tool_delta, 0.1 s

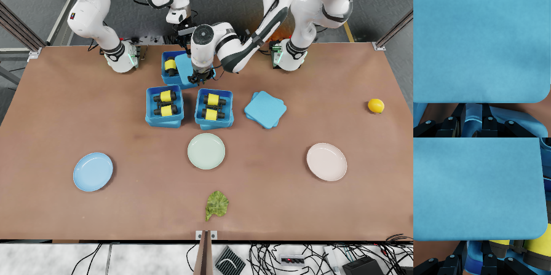R -105 763 787, 7 97 -22, -95 0 -32, 24. L -40 776 583, -6 97 22, 95 -1 32, 24. Camera 936, -1 94 33, 100 1 0

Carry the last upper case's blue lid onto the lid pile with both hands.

R543475514502501491499 L497545494504505491499
